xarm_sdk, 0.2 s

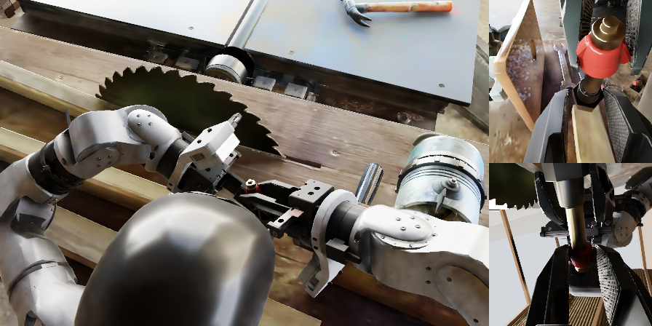R 198 7 237, 30 88 -38, -89 40 22, 19. L 193 0 194, -23 -93 -28, -97 20 13, 25. Camera -73 -72 672, 57 19 -80, 32 -95 0
right.set_servo_cartesian([198.2, 7.4, 237.1, 149.7, 64.2, -141.7])
right.set_gripper_position(193)
left.set_servo_cartesian([192.6, 0.3, 194.0, 155.5, -72.2, -78.0])
left.set_gripper_position(255)

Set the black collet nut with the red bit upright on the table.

right.set_servo_cartesian([197.9, 5.8, 234.5, 150.7, 64.6, -140.8])
right.set_gripper_position(0)
left.set_servo_cartesian([192.7, 0.3, 193.9, 155.3, -72.1, -77.8])
left.set_gripper_position(0)
